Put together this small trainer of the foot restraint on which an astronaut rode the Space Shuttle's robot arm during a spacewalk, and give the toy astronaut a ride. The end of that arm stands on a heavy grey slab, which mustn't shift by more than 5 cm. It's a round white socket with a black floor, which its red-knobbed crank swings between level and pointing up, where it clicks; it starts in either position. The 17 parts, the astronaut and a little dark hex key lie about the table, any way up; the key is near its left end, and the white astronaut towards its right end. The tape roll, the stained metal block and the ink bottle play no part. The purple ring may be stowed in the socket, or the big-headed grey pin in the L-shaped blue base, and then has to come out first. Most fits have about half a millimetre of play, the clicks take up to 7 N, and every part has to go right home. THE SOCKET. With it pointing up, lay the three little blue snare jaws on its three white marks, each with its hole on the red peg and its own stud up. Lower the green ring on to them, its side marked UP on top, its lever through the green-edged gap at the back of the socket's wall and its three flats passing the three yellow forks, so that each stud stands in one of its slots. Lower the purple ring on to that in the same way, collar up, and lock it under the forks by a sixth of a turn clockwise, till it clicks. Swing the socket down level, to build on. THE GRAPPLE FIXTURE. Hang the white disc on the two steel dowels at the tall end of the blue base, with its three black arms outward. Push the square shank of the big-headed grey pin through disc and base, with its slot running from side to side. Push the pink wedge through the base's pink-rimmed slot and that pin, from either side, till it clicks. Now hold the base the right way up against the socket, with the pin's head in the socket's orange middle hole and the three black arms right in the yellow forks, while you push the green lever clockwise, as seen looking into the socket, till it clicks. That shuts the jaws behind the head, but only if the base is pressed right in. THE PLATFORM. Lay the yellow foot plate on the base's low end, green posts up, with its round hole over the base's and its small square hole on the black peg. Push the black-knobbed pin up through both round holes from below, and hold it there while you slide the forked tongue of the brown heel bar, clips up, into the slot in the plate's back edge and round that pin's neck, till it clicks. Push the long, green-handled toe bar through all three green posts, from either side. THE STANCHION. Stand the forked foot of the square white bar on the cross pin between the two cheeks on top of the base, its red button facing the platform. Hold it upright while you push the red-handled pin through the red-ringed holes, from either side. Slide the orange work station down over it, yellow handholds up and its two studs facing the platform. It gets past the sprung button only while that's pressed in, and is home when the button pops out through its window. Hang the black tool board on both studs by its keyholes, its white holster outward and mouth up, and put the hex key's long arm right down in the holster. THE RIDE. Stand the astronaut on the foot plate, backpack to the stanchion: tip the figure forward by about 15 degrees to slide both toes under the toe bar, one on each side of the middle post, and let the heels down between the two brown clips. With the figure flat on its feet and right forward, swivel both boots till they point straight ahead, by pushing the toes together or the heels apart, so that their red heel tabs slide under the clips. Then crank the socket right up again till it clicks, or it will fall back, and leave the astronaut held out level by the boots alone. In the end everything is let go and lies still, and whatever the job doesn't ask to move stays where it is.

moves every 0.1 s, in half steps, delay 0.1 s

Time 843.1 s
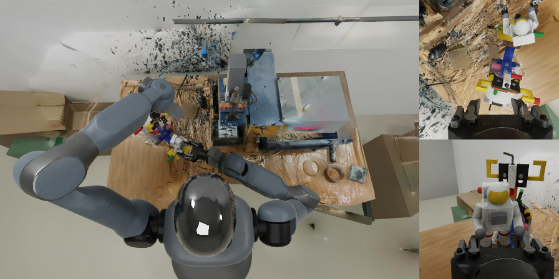C569 R462765343418539541545500589052e604764277 L449725366479593529445513417055e416621276

R495498510 L504504496498500498500
R492500505 L504502496498500498500
R496498506e502490520 L502502496
Re505488518
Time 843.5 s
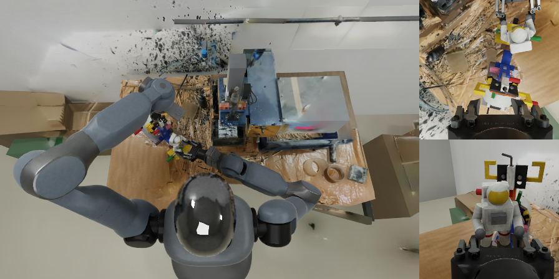C569 R461765344418539543546500589052e605762281 L450726365480594527446512417055e416621277

hold
hold
R495504510500506500490 L505506490496500498500
R489508519498512500490 L511512481492500497500
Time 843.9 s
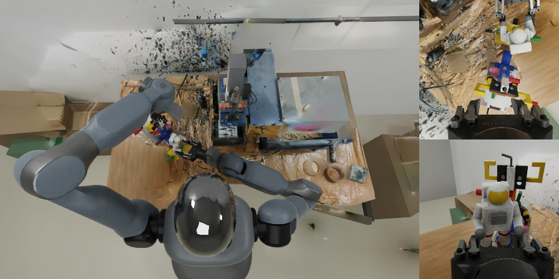C569 R461765345419539543547500588052e605761283 L450726365480594526446512417055e416621277

R483510517496512500490e482502525 L514516477490498497500
R485512519498510500490e489492533 L514516477490498497500
R488508523500510500490 L512514479490500497500
R485510519498510500490 L513512481490500495500
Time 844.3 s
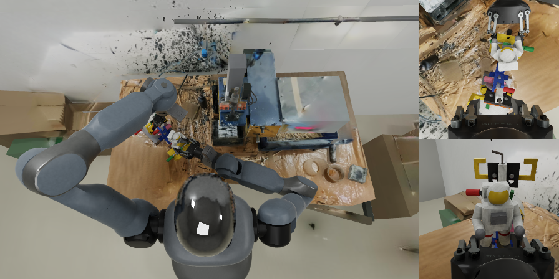C569 R459767349423539550554501584052e602762287 L453729360482597519447507416055e416622278

R485510515498508500490e486494529 L513512483492498495500
R491508511498506500490e501478536 L507508489
R499502508 L503510490496500500500
L503514490496500498500
